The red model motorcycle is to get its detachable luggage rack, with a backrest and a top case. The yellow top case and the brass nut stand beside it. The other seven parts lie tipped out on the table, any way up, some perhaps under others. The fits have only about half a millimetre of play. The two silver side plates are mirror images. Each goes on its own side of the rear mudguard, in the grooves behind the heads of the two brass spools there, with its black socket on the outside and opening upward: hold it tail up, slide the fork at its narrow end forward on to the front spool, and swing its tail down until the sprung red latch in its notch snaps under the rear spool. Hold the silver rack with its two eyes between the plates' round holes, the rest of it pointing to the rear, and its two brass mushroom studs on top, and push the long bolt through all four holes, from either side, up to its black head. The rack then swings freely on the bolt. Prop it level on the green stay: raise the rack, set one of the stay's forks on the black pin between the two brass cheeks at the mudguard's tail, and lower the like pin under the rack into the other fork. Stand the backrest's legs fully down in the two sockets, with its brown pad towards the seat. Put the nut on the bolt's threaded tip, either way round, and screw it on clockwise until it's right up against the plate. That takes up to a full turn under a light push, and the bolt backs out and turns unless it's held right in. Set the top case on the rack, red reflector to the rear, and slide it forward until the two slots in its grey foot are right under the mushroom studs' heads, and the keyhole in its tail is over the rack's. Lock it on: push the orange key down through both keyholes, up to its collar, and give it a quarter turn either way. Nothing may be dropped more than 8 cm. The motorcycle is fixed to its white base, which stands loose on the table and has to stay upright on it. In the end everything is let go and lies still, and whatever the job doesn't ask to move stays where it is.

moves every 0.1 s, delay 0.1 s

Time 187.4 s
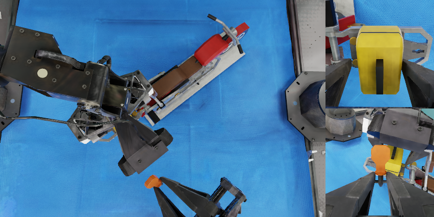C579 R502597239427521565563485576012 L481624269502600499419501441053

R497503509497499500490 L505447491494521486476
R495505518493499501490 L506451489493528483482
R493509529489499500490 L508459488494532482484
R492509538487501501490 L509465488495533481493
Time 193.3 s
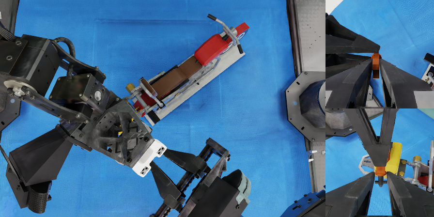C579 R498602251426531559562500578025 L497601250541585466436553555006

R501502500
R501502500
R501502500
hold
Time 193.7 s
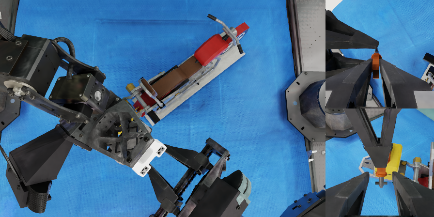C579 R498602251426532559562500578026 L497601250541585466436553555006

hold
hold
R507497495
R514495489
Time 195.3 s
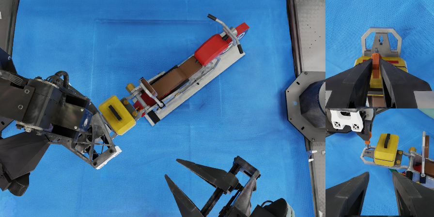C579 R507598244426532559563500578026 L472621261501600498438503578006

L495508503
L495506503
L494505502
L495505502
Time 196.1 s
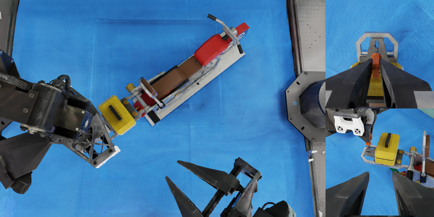C579 R508598244426532559563500578026 L471623262500600499438501579006

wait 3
L500503501
L501506501
L501507500
L501507500
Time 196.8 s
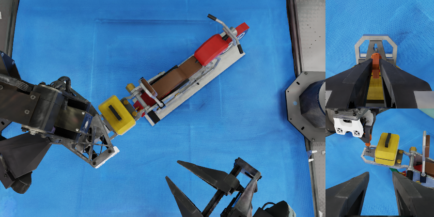C579 R508598244426532559562500578026 L470624262499600499439500579006

L501508499
L501509500
L501510500
L501510500
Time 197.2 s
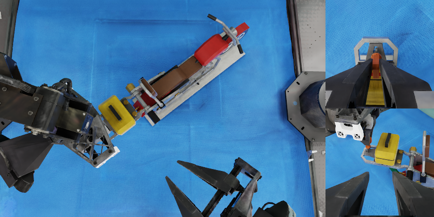C579 R508598244426532559562500578026 L471626262500600499439501579006

L501510500
L501511500
L500511500
L500511500
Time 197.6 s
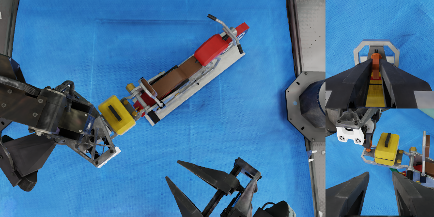C579 R508598244426532559562500578026 L471628262500600499439501579006

L500508500
L500506501
L500505501
L500500500500500500495
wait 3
L502499499499491500495
L503497497499483499495
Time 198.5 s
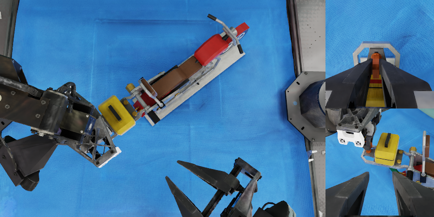C579 R508598244426532559562500578026 L471629261500600499437501578006

L503497497498471500495
L503497497498465500495
L504498500498459500495
L505498501498456500495
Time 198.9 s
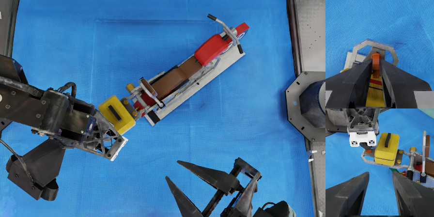C579 R508598244426532559562500578026 L471629261501600498411502546006

L505498501498456500495
L505497501498457499495
L505498501498458500495
L505498500498459500495
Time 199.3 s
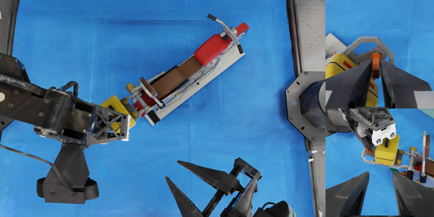C579 R508598244426532559562500578026 L471629261502600497400502493006

L505497501498462500495
L505497501499464499495
L505498501499470499495
L505498500499476499495
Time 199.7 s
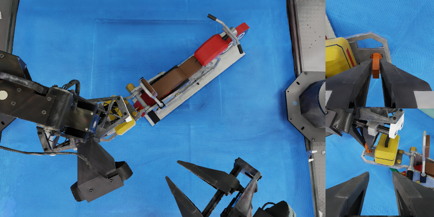C579 R508598244426532559562500578026 L471629261503600496411501455006

L503499500499485500495
L501501500500492500495
L502501500500496500495
hold
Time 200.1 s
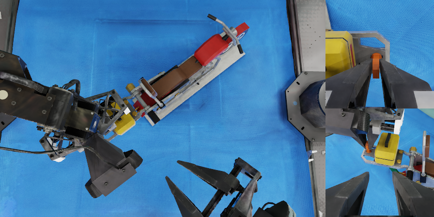C579 R508598244426532559562500578026 L471629261503600497420501440006

hold
hold
hold
hold
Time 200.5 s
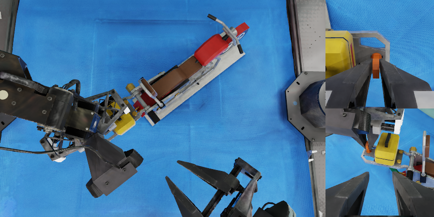C579 R508598244426532559562500578026 L471629261503600497420501440006

hold
hold
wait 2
L501500500500500500514
L501500500500500500513
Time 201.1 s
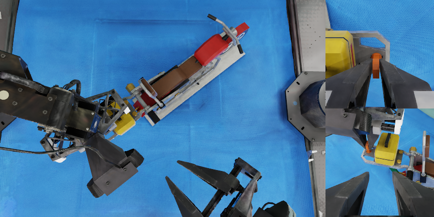C579 R508598244426532559562500578026 L471629261503600497420500439008

L501500500500500500510
hold
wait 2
L501487501
L501474501
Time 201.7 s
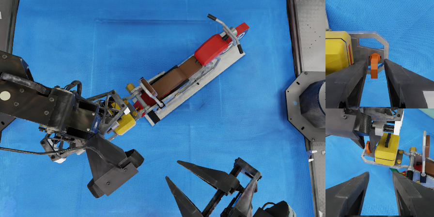C579 R508598244426532559562500578026 L471629261502600497420500440017

L500460501
L499449501
L499453501
L499463501
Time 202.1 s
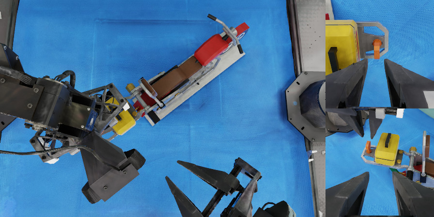C579 R508598244426532559562500578026 L471616261502600497420499440018

L499477500
L498486500
L498492500
L498493500
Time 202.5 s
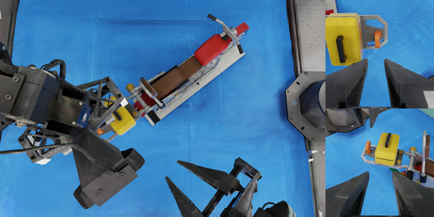C579 R508598244426532559562500578026 L471612261501600497420499440018

L499493500
L499493500
L499495500
L499497500
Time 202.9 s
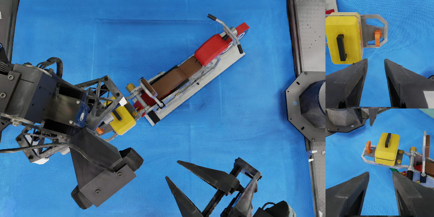C579 R508598244426532559562500578026 L471611261503600497420500440018

hold
hold
hold
hold
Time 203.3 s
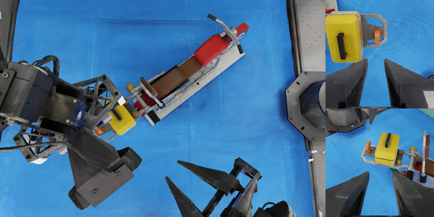C579 R508598244426532559562500578026 L471610261503600497420500440018

hold
hold
hold
hold
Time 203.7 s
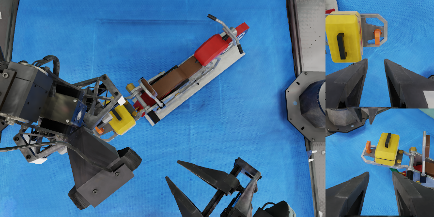C579 R508598244426532559562500578026 L471610261503600497420500440018

hold
hold
hold
hold
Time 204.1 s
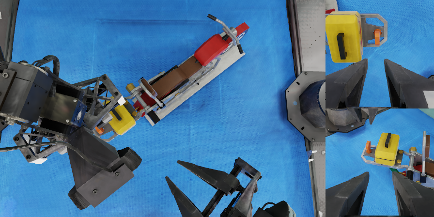C579 R508598244426532559562500578026 L471610261503600497420500440018

hold
hold
hold
hold
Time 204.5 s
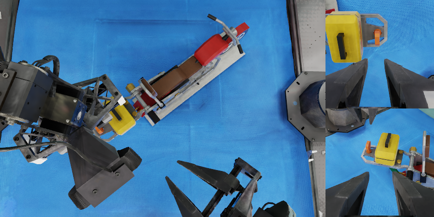C579 R508598244426532559562500578026 L471610261503600497420500440018

done
